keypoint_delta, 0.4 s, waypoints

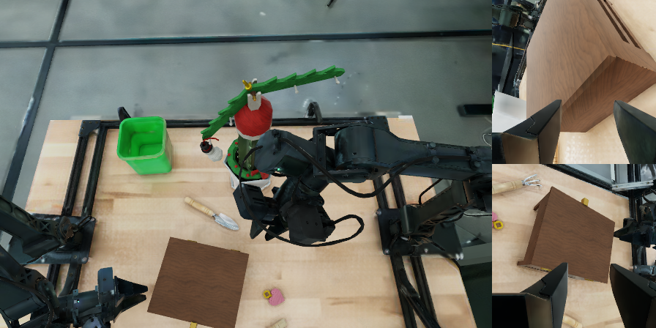R 37 551 103, -49 73 -48, -83 -56 -1, 31. L -230 739 1, 88 43 20, -30 84 -45, 36. Camera 843, 1 91 41, 100 -1 0

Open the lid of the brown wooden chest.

R500500500504502502496497500 L533499508502494501498505496
